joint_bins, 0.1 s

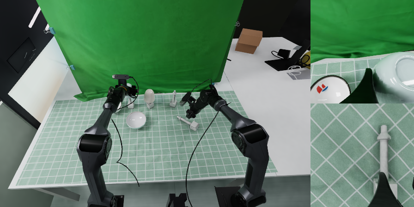R joints 16 117 -97 10 61 -38, 438 -135 107, 18 20 -96, 76 -65 0, 35. L joints -7 112 -97 3 26 -4, 566 230 211, 78 -7 -62, -10 -100 0, 65. Camera -84 70 855, 64 0 -77, -3 -100 -2

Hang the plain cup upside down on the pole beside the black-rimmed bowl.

128 128 128 128 128 128 86 129 132 127 127 125 130 153
